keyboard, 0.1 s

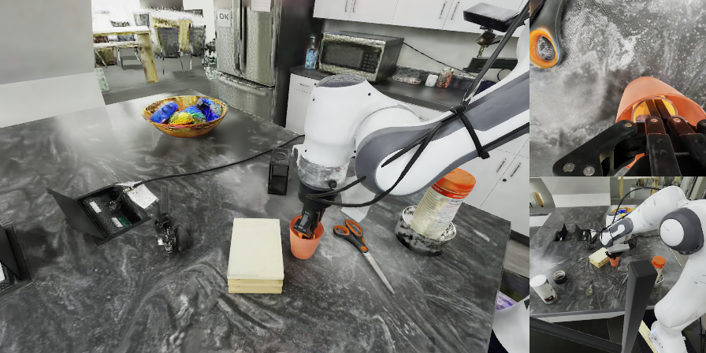R 118 440 397, 1 100 0, -55 0 -84, 3. Camera 496, 2 57 82, 100 -4 0

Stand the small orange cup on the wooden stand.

> z9
